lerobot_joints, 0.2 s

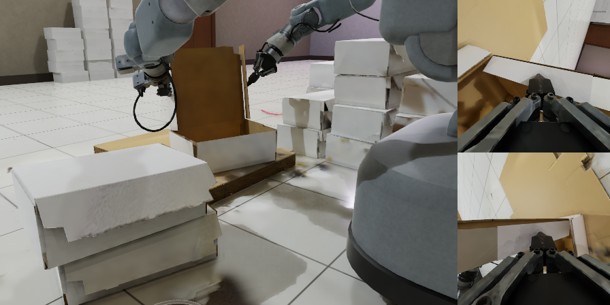R joints -1 37 -56 73 151 -31 18, 605 -208 271, 38 55 -74, -40 -63 -67, 0. L joints 18 -59 28 -58 -147 26 -18, 688 70 261, 54 -66 -53, 47 -29 83, 0. Camera -193 786 428, 63 -71 -30, -75 -66 0
{"right_j1.pos": -1.1, "right_j2.pos": 37.1, "right_j3.pos": -55.8, "right_j4.pos": 72.7, "right_j5.pos": 151.5, "right_j6.pos": -30.7, "right_j7.pos": 18.1, "right_grip.pos": 0, "left_j1.pos": 17.8, "left_j2.pos": -59.1, "left_j3.pos": 28.0, "left_j4.pos": -57.9, "left_j5.pos": -146.9, "left_j6.pos": 25.6, "left_j7.pos": -18.3, "left_grip.pos": 0}

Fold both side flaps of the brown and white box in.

{"right_j1.pos": -1.1, "right_j2.pos": 37.1, "right_j3.pos": -55.8, "right_j4.pos": 72.6, "right_j5.pos": 151.5, "right_j6.pos": -30.7, "right_j7.pos": 18.1, "right_grip.pos": 0, "left_j1.pos": 17.9, "left_j2.pos": -59.1, "left_j3.pos": 28.1, "left_j4.pos": -58.1, "left_j5.pos": -147.0, "left_j6.pos": 25.7, "left_j7.pos": -18.4, "left_grip.pos": 0}
